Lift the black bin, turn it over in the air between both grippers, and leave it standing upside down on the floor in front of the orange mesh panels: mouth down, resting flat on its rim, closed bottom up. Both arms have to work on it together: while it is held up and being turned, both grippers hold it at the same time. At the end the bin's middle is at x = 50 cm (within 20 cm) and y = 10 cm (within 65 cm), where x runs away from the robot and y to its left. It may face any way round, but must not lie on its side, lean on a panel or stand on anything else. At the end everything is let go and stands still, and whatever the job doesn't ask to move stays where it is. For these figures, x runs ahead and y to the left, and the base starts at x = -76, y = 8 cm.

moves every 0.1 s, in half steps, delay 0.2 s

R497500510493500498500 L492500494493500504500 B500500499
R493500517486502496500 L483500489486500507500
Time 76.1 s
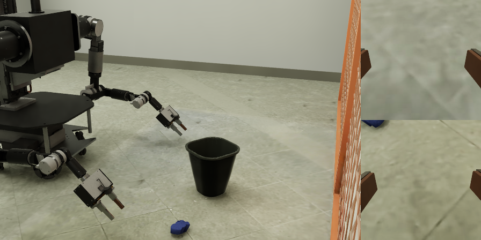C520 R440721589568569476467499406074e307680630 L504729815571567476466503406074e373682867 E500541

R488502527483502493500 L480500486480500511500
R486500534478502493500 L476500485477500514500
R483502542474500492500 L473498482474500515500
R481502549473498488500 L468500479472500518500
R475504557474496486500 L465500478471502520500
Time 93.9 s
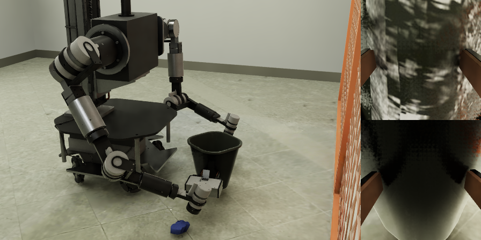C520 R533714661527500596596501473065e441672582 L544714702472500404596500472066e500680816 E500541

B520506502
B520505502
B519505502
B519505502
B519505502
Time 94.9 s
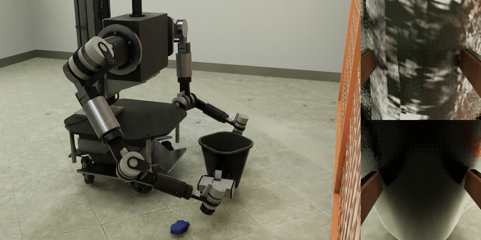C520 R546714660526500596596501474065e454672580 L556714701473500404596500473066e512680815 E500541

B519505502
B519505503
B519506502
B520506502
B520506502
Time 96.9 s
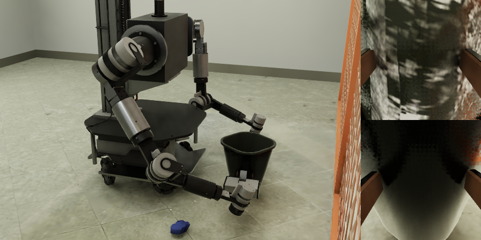C520 R571714660525500597597501475065e480672578 L580714701474500403597500474066e534680814 E500541

B520506502
B515504502
B509503501
B505502501
hold
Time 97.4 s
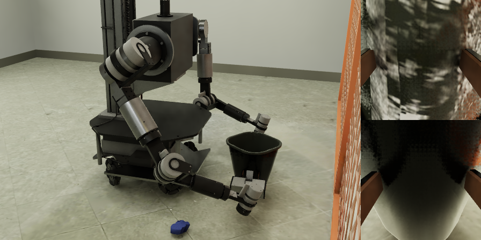C520 R577714660524500597597501476065e486672578 L586714701475500403597500475066e539680814 E500541

hold
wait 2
R500496500499500498506 L500496500500500500506
R502492499 L502494499499500498500
R504486499496500489500 L503488497496500487500
R506482500495500476500 L505482496495500476500
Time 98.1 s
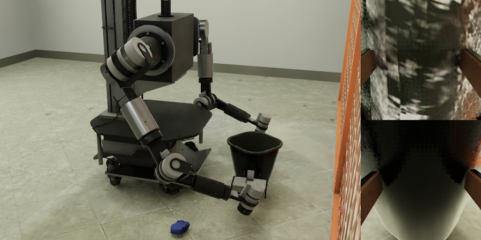C520 R578714660524500597597500476065e487672577 L587714701475500403597499475066e540680813 E500541

R506476498493502471500 L510478497493500471500
R508472498491502465500 L510476497489502466500
R508472498489502457500 L511474495489502457500
R510470497488502454500 L513472494488502454500
R508470498487502450500 L513472496485502450500
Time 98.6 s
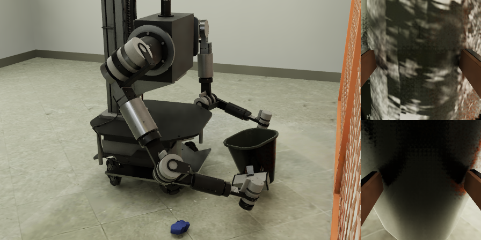C520 R579708659525500597593471476064e485671575 L589709700474500403592471475065e540680813 E500541

R508472498485502444500 L515474495485502444500
R508476498484502442500 L515478493484502440500
R508480498483504438500 L515482493481504439500
R508488498482504436500 L515488493481504437500
R506492498480504435500 L515492495480502435500
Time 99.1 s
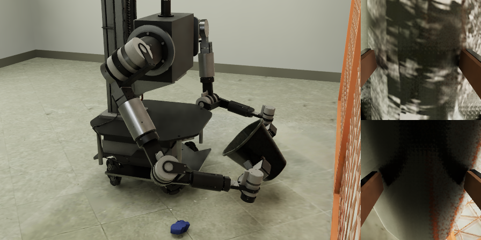C520 R582701658527500596563424482064e483672573 L593702699472500404562424482065e543679811 E500541

R504494501479504433500 L513496496479502433500
R504498499479502433500 L513498494479504431500
R502500499479502433500 L511498495479504431500
R501500502479502431500 L510498497477502432500
R499500503477502434500 L508500498477502434500
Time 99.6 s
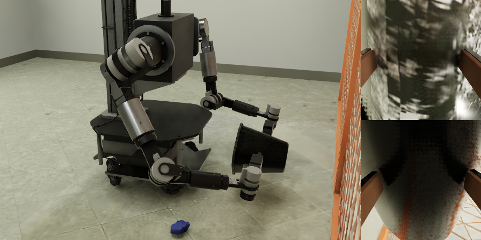C520 R583699658531500595501400500064e481673575 L596701698469501405500400500065e548677807 E500541

R496500501478504436500 L505498496478502436500e515494502
R496502501478502436500 L503498497476502436500e514496504
R497502503479502438500 L502498499479502438500
R499506503482502441500 L504502499480502441500
R496512501480500443500 L501508497478502442500
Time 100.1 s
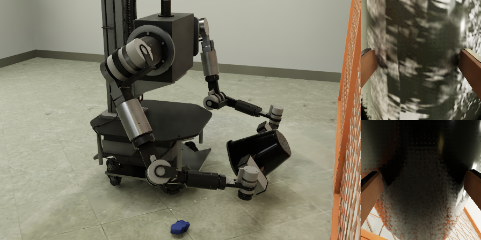C520 R583699658533501594440423522064e479674577 L598701698467501406439424521064e552675806 E500541

R498518501482500447500 L501512497480500448506
R498522501483500451500 L502518499483500451500
R501526502485500457500 L500522500485500457500
R501530502486500460500 L499526498486500460500
R501530502489500466500 L499528498487500466500
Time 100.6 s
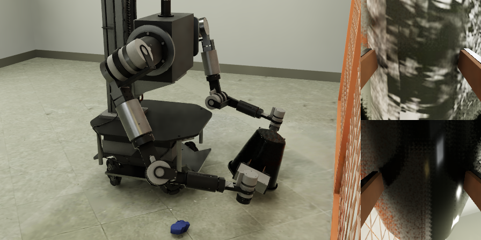C520 R582704658533500594410470532063e479675580 L598705698466500406410470532063e554674804 E500541

R501530502491500471500 L500530500489500472500
R501530502494502481500 L502530499492500481500
R500530500497500490500 L501528497497500490500
R502528499499500496506 L501526497
R503526501 L500526500
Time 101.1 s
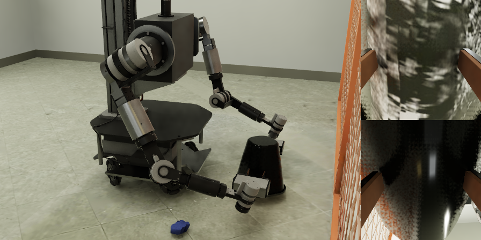C520 R582713658534500594406498534063e482675584 L598714698467500406406498533063e559672801 E500541

R501522502 L500522500
R501520502 L502518499
R500514500 L501510497
R500506500 L499504498
hold
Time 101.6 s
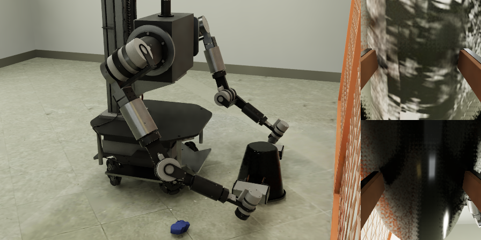C520 R582720658534500594406499534062e486675587 L598720698467501406406499533063e565668799 E500541

Le510496505
Le510496505
hold
hold
hold
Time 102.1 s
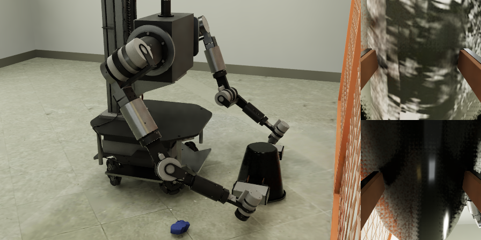C520 R582721658534500594406499534062e486675587 L598720698467501406406499533063e566667799 E500541

R500500500499500498514 L500500500499500498514
R499500498499500498512 L501500502499500498511
R497500490 L503500510
R495500483 L507500517
R489496466 L513498536
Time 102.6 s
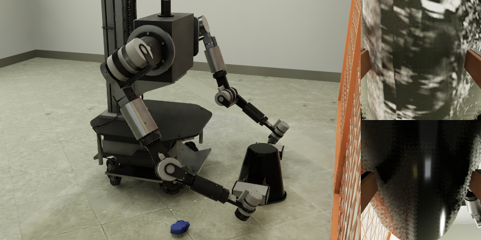C520 R582720658534500594406499534073e486675587 L598720698466500406406500534073e566667800 E500541

R482494449 L518494551
R479490439 L522490558
R478486436 L524484564
R481486445 L519486555
R486488454 L515490543
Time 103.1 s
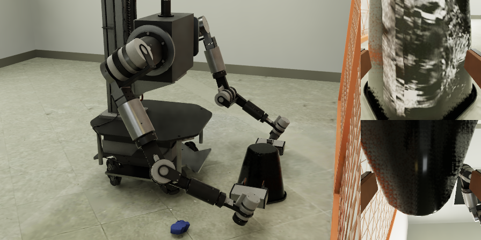C520 R577717644534499594406499534073e481674579 L603717712466500406406500534073e566669808 E500541

R491492469 L511492530
R494496481 L505496517
R497498490 L502498508
hold
hold
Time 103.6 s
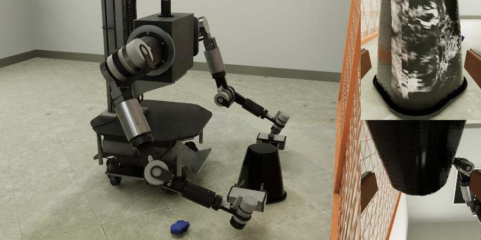C520 R575715637534500594406500534073e478673574 L606715718466501406406500534073e565670814 E500541

hold
hold
hold
hold
hold
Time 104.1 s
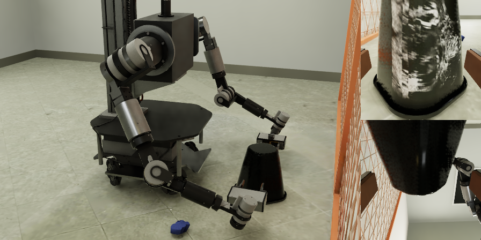C520 R575715637534500594406500534073e478673574 L606715718466501406406500534073e565670814 E500541

hold
hold
hold
hold
hold
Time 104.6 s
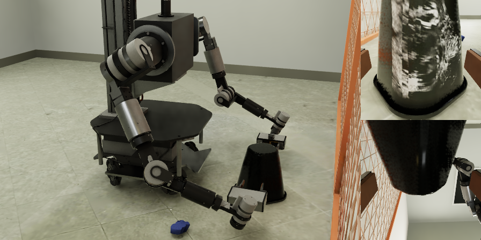C520 R575715637534500594406500534073e477673574 L606715718466501406406500534073e565670814 E500541

hold
hold
hold
hold
hold
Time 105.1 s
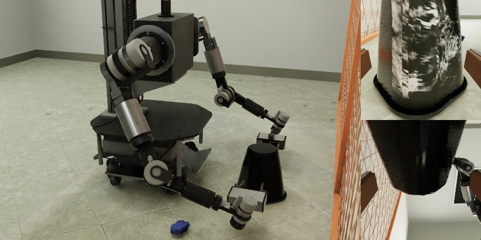C520 R575715637534500594406500534073e477673574 L606715718466501406406500534073e565670814 E500541

done
